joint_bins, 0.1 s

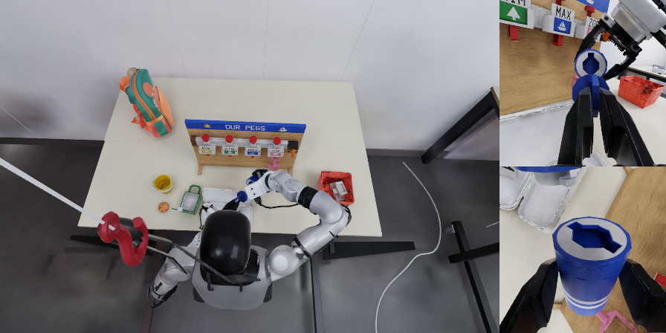R joints -122 -73 112 -21 32 10 31, 311 -63 146, 37 43 -82, 70 46 55, 50. L joints 9 29 -32 -38 -18 -5 2, 225 8 145, 78 -61 16, -63 -76 15, 5. Camera -107 -45 1069, 46 1 -89, 4 -100 1

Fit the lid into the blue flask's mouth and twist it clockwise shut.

128 128 128 128 128 128 128 26 119 128 131 119 121 143 131 0
